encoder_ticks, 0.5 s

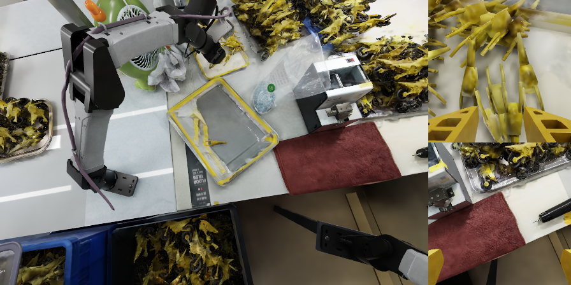R joints -12 77 98 -83 -5 -11, 280 -443 303, 47 -1 -88, 0 -100 1, 94. L joints -24 143 122 -35 4 16, 559 140 44, 49 -28 -82, -63 -76 -11, 35. Camera 78 2 540, 24 13 -96, 23 -97 -7
1914,2928,3157,1107,1992,1928,94,1773,3677,3434,1655,2090,2236,35

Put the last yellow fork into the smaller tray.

1914,2928,3157,1107,1992,1928,94,1768,3637,3436,1605,2105,2261,36
